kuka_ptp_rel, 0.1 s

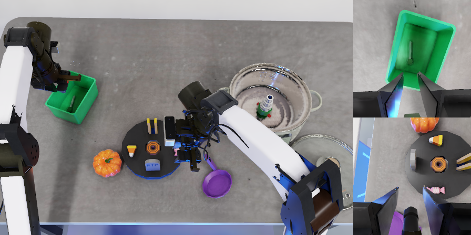R joints 35 104 89 -64 -24 -56, 280 -31 129, -12 41 -90, 99 6 -10, 38. L joints 2 136 139 -84 3 7, 486 314 117, 11 -3 -99, -9 -100 2, 23. Camera -39 -15 904, 48 -2 -88, -1 -100 1

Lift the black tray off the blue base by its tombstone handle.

R: PTP_REL {A1 1.57, A2 -0.24, A3 -0.09, A4 1.21, A5 0.97, A6 1.37}
R: GRIP(38.1)
